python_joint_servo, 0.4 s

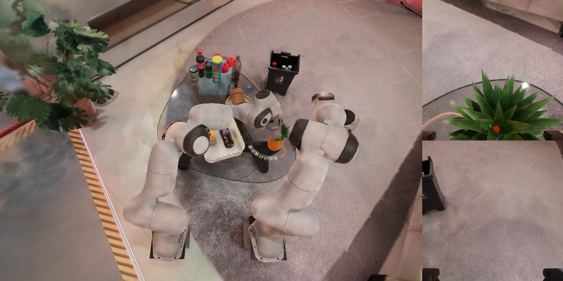R joints -20 28 -10 -112 67 178 -17, 561 -666 212, 53 -35 -77, -53 -85 1, 77. L joints -13 49 -43 -86 8 143 100, 496 -343 214, -9 -50 -86, -98 18 0, 78. Camera -172 32 1251, 49 0 -87, 1 -100 0
right.servo_j([-0.344, 0.496, -0.180, -1.951, 1.173, 3.114, -0.300])
right.gripper.move(0.077)
left.servo_j([-0.229, 0.863, -0.754, -1.504, 0.145, 2.498, 1.739])
left.gripper.move(0.078)

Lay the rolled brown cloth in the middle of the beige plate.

right.servo_j([-0.344, 0.496, -0.180, -1.951, 1.173, 3.116, -0.300])
right.gripper.move(0.078)
left.servo_j([-0.075, 0.700, -0.853, -1.600, 0.094, 2.391, 1.766])
